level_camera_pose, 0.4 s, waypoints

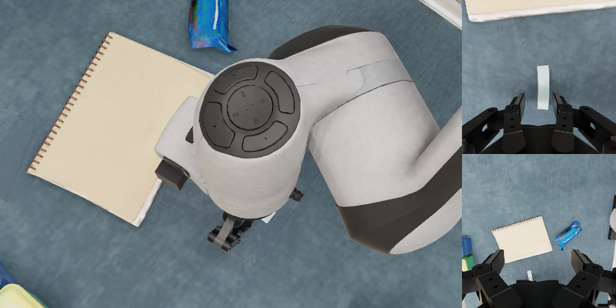R -150 468 385, -1 100 -3, 68 3 73, 85. L 23 756 160, 3 100 1, 51 -2 86, 38. Camera 790, 0 96 28, 100 0 0
R463617346499600497568503573085 L506689290503600501551498586038

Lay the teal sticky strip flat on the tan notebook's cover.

L508691291500600500553500585038
